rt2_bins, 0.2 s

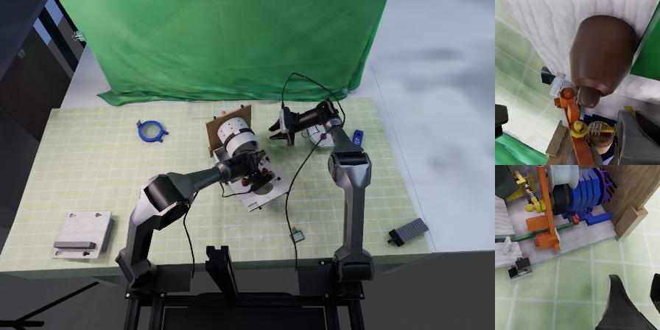R 498 -105 57, 7 76 -65, 98 7 19, 28. L 368 -9 48, 51 -1 -86, -49 82 -30, 6. Camera -136 -10 934, 49 0 -87, 1 -100 0

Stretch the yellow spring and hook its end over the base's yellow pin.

0 128 128 128 128 128 128 185 128 128 129 124 127 127 255
